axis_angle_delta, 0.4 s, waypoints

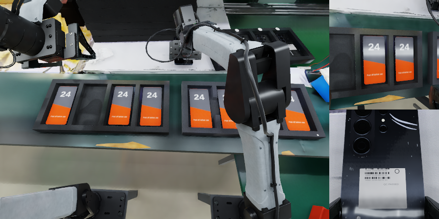R 570 -45 52, 55 3 -84, 4 -100 -1, 78. L 321 238 282, 40 -23 -89, 0 -97 26, 97. Camera 59 8 561, 43 3 -90, 4 -100 -1

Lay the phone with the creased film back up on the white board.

right position: 0.4 -0.2 -2.1; rotation: -0.70 -0.46 -0.55 1.5; gripper: 6.8
left position: -0.1 0.1 0.0; rotation: 0.13 0.99 0.03 0.2; gripper: 9.8
